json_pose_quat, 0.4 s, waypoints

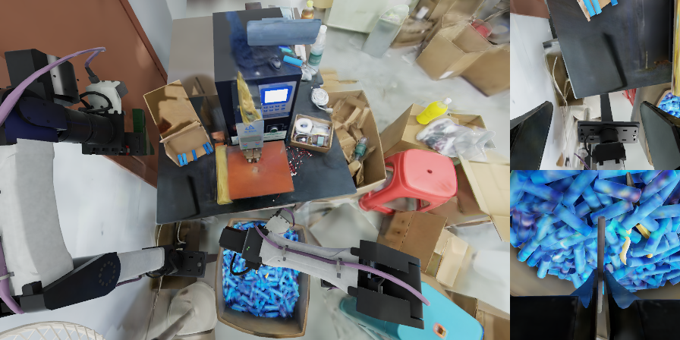R 53 21 24, 10 -8 -99, -58 -82 1, 6. L 273 346 315, 47 2 -88, 2 -100 -1, 87. Camera 56 10 728, 39 5 -92, 6 -100 -3
{"right": {"position": [0.053, 0.021, 0.024], "rotation": [0.022, 0.952, -0.301, 0.058], "gripper": 0.006}, "left": {"position": [0.273, 0.346, 0.315], "rotation": [0.007, -0.970, -0.010, -0.243], "gripper": 0.087}}

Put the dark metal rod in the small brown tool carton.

{"right": {"position": [0.129, -0.060, 0.123], "rotation": [-0.027, 0.930, -0.358, 0.084], "gripper": 0.000}}
